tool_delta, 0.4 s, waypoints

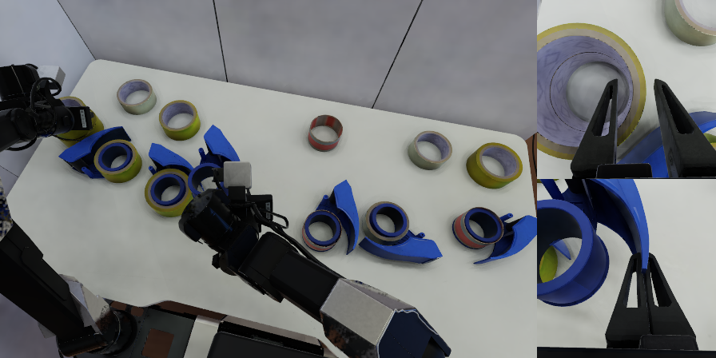R -49 568 250, -4 54 84, 100 1 4, 4. L -430 609 449, 0 74 67, 100 1 0, 30. Camera 690, 0 91 42, 100 0 0

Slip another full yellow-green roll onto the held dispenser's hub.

R500500500500500500496 L498501502499500499495
